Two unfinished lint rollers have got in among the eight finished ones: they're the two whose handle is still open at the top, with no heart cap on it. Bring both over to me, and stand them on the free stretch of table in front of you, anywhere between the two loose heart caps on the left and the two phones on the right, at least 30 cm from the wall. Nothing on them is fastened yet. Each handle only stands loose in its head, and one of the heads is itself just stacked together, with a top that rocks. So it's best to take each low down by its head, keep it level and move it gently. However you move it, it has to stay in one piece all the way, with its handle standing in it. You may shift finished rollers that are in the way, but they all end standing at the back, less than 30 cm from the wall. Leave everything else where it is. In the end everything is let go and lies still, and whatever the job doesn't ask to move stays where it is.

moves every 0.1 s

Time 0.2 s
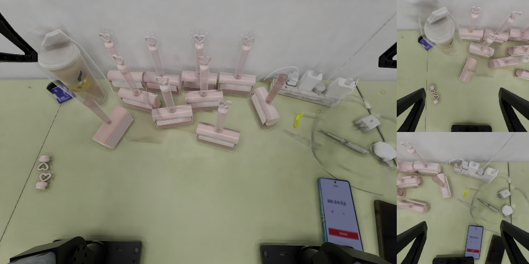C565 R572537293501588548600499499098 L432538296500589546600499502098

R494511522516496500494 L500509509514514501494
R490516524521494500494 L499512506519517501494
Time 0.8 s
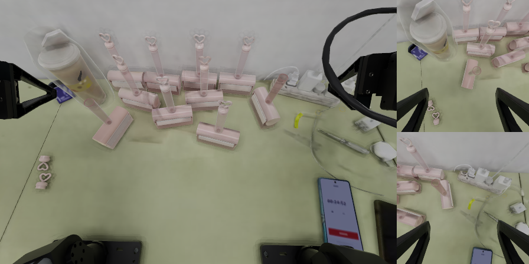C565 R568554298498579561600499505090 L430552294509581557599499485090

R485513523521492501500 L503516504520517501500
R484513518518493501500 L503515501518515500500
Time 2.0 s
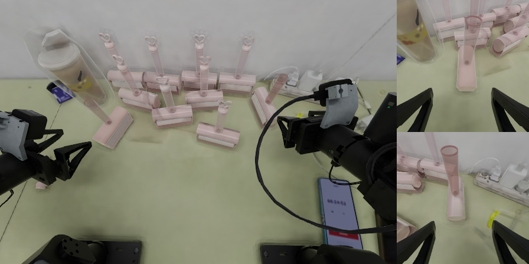C565 R558585301485557581598499519076 L430585286529558576593502463077

R491500511510497502500 L503506504506504498495
R492505509507498502500 L503508503504502497500
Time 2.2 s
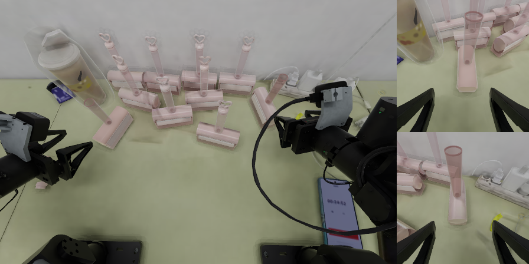C565 R557587302484555582598498520076 L430587286530557576593502462074

R495502507505499502500 L503504502504501497500
R495499505504499502500 L505502501503501497500
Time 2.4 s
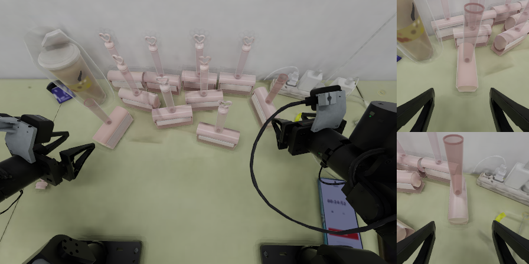C565 R556589302484555582598499520076 L430589286530557577592502462074

R496498505503499501500 L505501501502502497500
R496502503501499501500 L506501501501502496500
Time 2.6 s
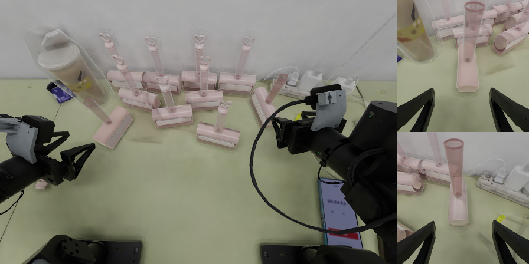C565 R556588303484554583598499520076 L430589286530556577593503462074

R496506501499499501500 L508503500501502496500
R496506500 L509503499500502496500
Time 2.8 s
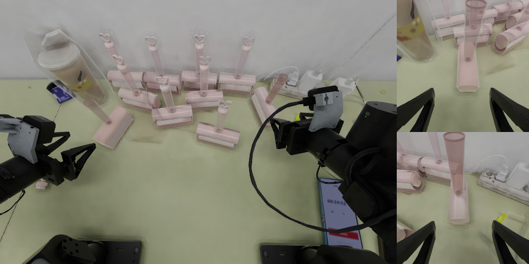C565 R556590303483555582598499521076 L429590286530557577593502462074

R496506500499499501500 L508504499500502495500
R496505501 L508502500500502496500
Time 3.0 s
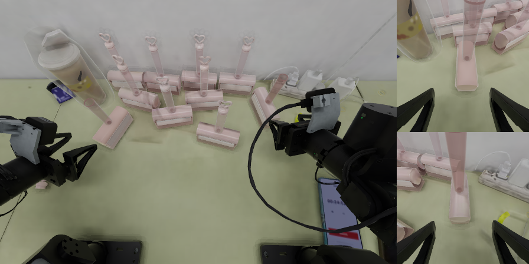C565 R556591302483557581598499521076 L430591286530557577593501462074

R497502502 L507501500500502496500
R497499502 L507500500501502496500
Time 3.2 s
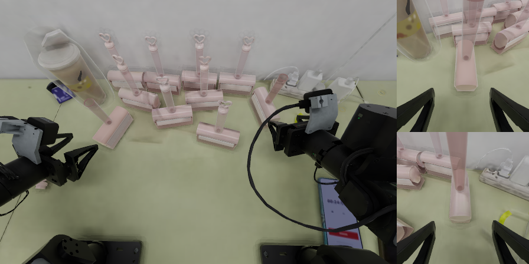C565 R555592302483557580598500521076 L430591286531557576592501462074

R498497502 L506499500501501497500
R498497502 L506499500501501496500
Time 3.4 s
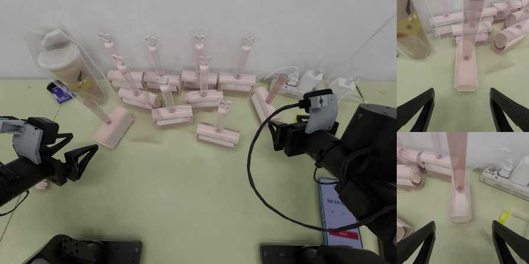C565 R555592302483557580598500522076 L430591286531557576593501462074

R498497502 L506498499501501496500
R498497502 L505497500501501497500
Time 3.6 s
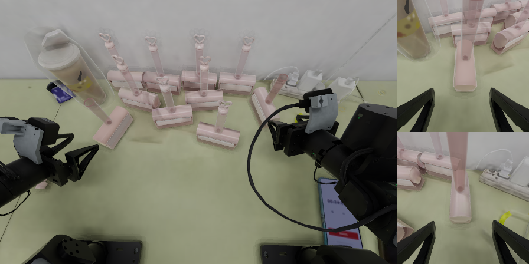C565 R555592302482557580598500522076 L431591286531557576593500462074

R498498501 L504498500
L503499499
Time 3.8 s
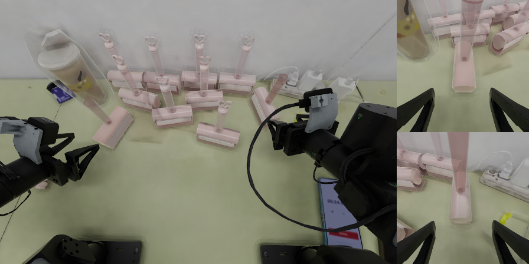C565 R555592303482556581598500522076 L431591286532556576592499462074

L502499499
hold
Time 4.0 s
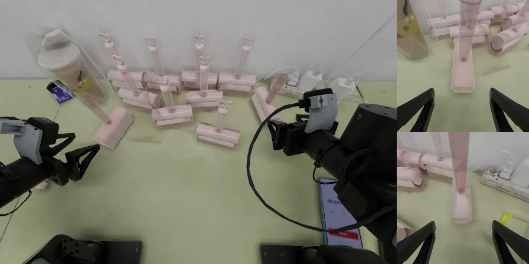C565 R555592303482556581598500522076 L432591286533555577592498461074

hold
hold
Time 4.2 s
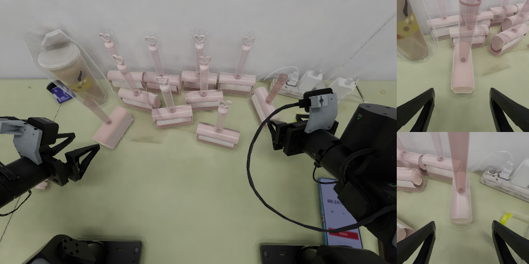C565 R555592303482556581598500522076 L432591286533555577592498461074

hold
hold
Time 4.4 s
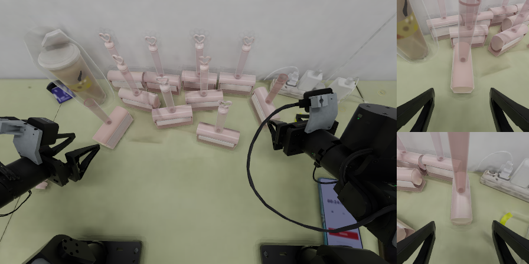C565 R555592303482556581598500522076 L432591286533555577592498461074

R501497504502500500500 L497500504501499501500
R501495508504501500500 L494500507502498503500
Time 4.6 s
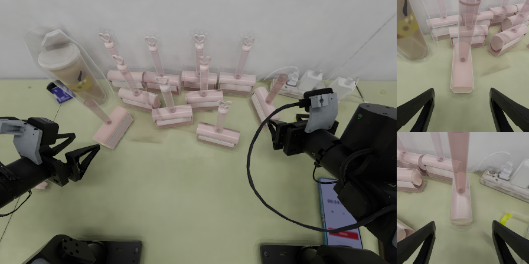C565 R555591303482555581598500522076 L432591286533555577592498461074

R500498514505501500500 L494503514503497503500
R498502518505501500500 L494507519503496504500
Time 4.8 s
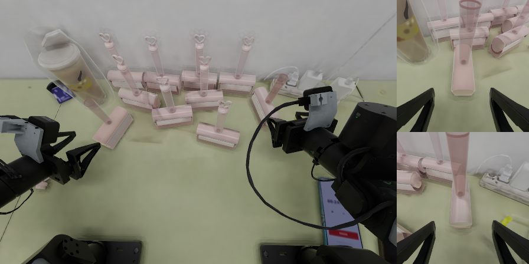C565 R555591304482554582598500521076 L432590287533554577592499461074

R496508521504500500495 L496513522502496504500
R495510523504500500495 L496516524502496504500
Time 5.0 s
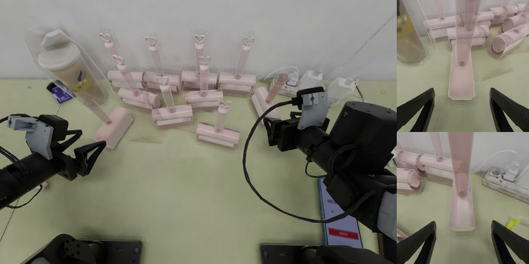C565 R553595307481555581597500522073 L434594290534554577592498460074

R496509522504500500495 L496515524502496504500
R497506522504500500500 L496514523503496504500
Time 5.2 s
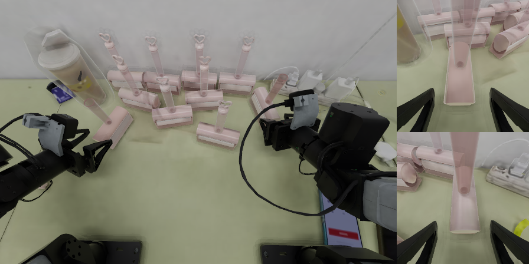C565 R552600308481557580597501523070 L435597292535554576592497460074

R498501523505500500500 L495511521503496504495
R498500524505500500500 L495510519503496504495
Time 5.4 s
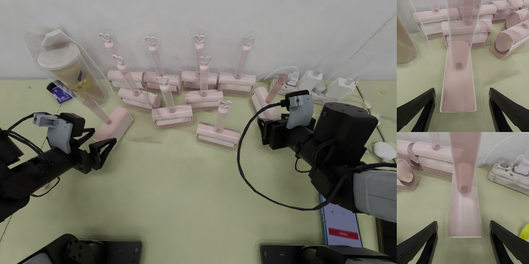C565 R552602309481557580597501523070 L436599294536554576591497460072

R498500521504500500500 L496509517502496504500
R498502518503500500500 L497509515502497504500
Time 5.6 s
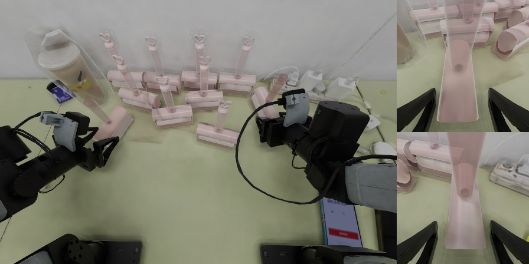C565 R551604312480557580597501523070 L438602296536554576591496460070

R498501513 L497508510501498503500
R499501510501500500500 L496507506500498503500
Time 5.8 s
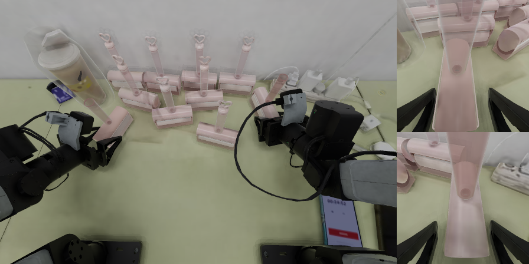C565 R551605313480557580597501523070 L438603297536555576591496459070

R500499508501500500495 L495504504500498503495
R501497508501500500495 L495503504500498503495
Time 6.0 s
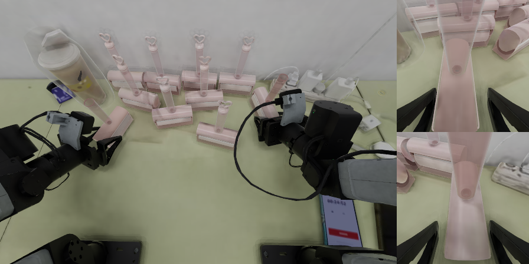C565 R551605313480557580597501523066 L438603297536554576591496459067

R500497507501500500495 L495504503500498503495
R500498506501500500495 L495504503500498503495
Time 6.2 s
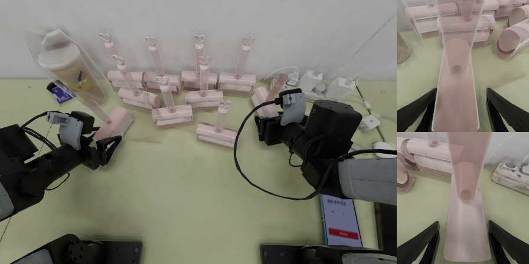C565 R551605313480557580597501523063 L438603297536554576591496459064

R501498506501500500495 L495503503500498503495
R500498506501500500495 L495503503500498503495
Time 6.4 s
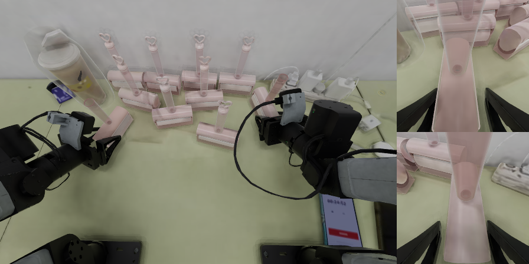C565 R551605313480557580597501523061 L438603297536555576591496459061

R500498505501500500495 L495503503500498502495
R501498504501500500495 L496502502500498502495
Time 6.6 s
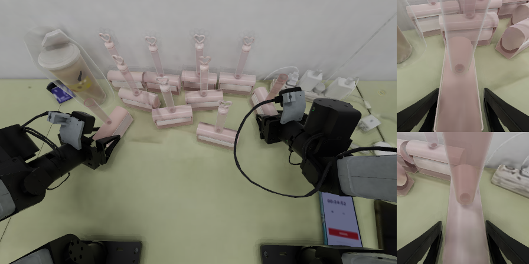C565 R551605314480556580597501523056 L437604298534555576592498460057

R501499502500500500495 L497501501500499501495
R501500501500500500495 L499500501500499501495
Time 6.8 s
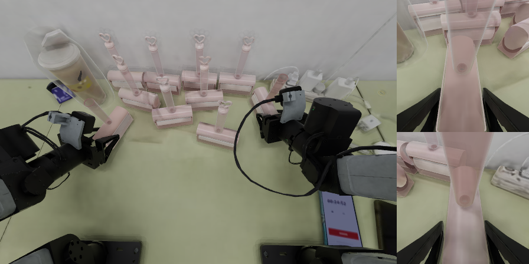C565 R551605315480556581597501523053 L437604298533556576592498461054

R501501500500500500495 L500500500500500500495
R501502499500500499495 L500500500500500500495
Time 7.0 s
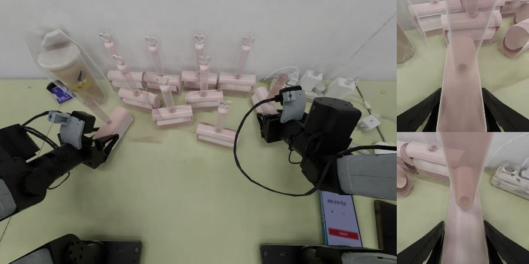C565 R551605315480556581597501523050 L437604298533556576592499461050

R501502499500500499495 L500500499500500500495
R500501499500500499495 L500500500500500500495
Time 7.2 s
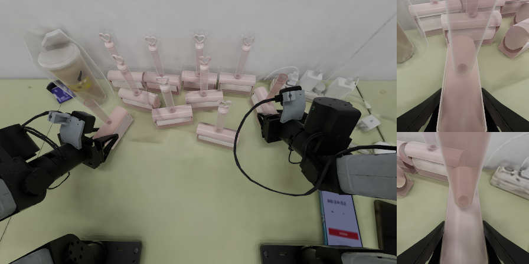C565 R551605315481556581597501523046 L437604298533556576592499461047

R500502497499500500495 L500500500500500500495
R500504496497500500495 L500500500500500500495
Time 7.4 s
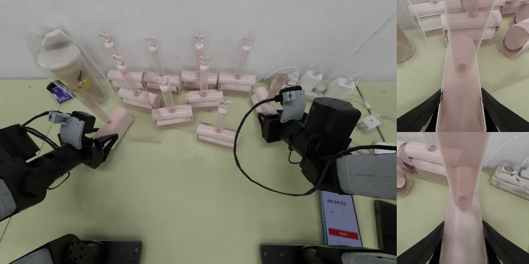C565 R551605315481556581597501523046 L437604298533556576592499461046

R500502495497500500495 L501501498499500499495
R500500494496500500495 L503502496498500498495
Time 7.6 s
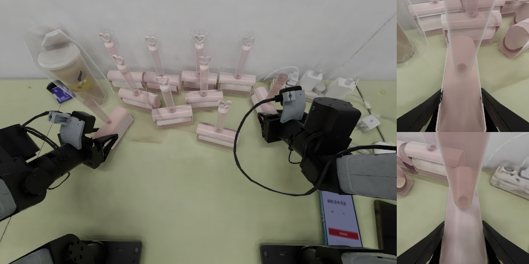C565 R551605315481556581597501523046 L437604298533556576592499461046

R500495494496500500507 L503499496497501497507
R500491494496500500500 L504497495496501495500
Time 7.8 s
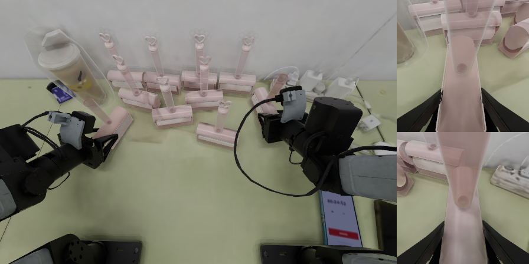C565 R551604314481557580597501523046 L437604298533556576592498461046

R500488497 L504492495496501495500
R500485501500500500500 L505488496496501495500
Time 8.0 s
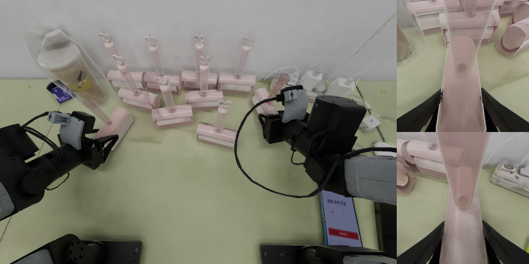C565 R551604313481559579597501523046 L437604297534557575592497461046

R500484504502500500500 L503485499498501495500
R500484505504500500500 L501483502500501497500
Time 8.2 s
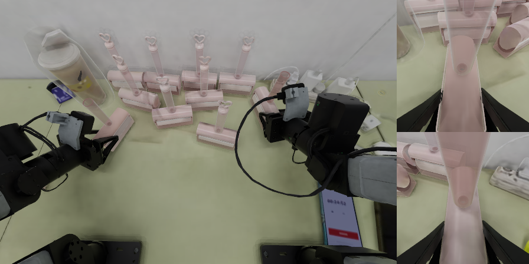C565 R551602314481559579597501523046 L438603296535558573592494461046

R500487504504500500500 L499483506502501498500
R500488504504500500500 L497482508504501499500
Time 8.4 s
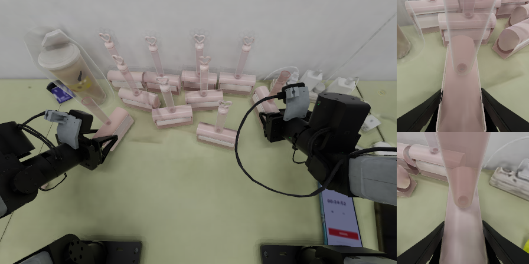C565 R551602314481559579597501523046 L438602296535559573592493461046

R500488504503500500500 L497484508504501500500
R499488504503500500500 L498485507504501500500
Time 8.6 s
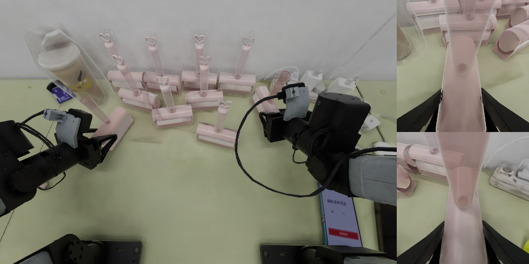C565 R551602314481559579597501523046 L438602296535559573592493461046

R499488504503500500500 L498486506504501500500
R500490504503500500500 L499487506504501500500
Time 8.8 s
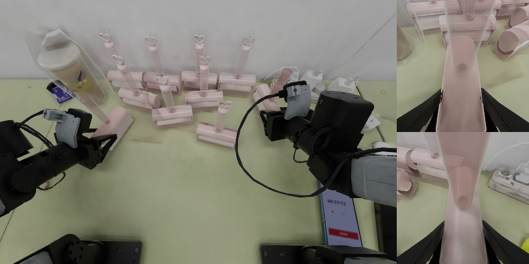C565 R551600314481557580597501523046 L438601296535559573592493461046

R500495503 L498487506504501499500
L498487506504501499500
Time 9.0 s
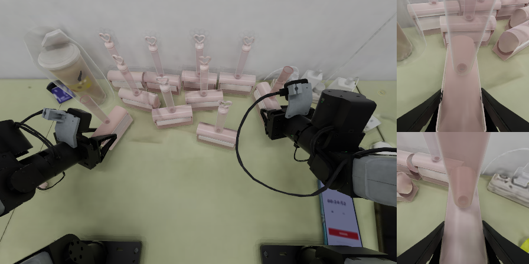C565 R551599315481556580597501523046 L438601296535558573592493461046

L499488506504501500500
L500492504503501500500
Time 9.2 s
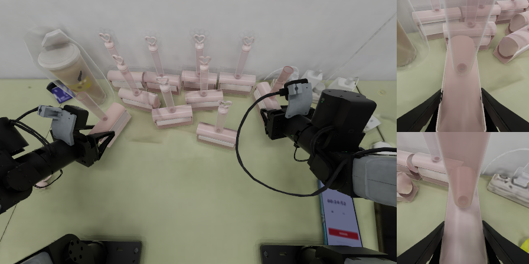C565 R551599315481556580597501523046 L437599298535556575592495461046

L501497501
hold
